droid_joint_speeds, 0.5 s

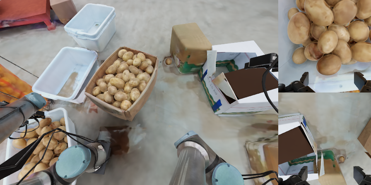R joints 44 -126 110 -94 -70 -41, 377 -367 604, 47 2 -88, 1 100 3, 88. L joints 137 -91 135 -139 -86 21, 162 701 256, 2 12 -99, -45 89 9, 88. Camera 82 17 933, 44 8 -90, 11 -99 -4

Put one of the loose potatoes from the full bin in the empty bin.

[0.00, 0.00, 0.00, 0.00, 0.00, 0.00, 0.00, 0.03, 0.33, 0.08, -0.40, -0.01, -0.05, 0.00]
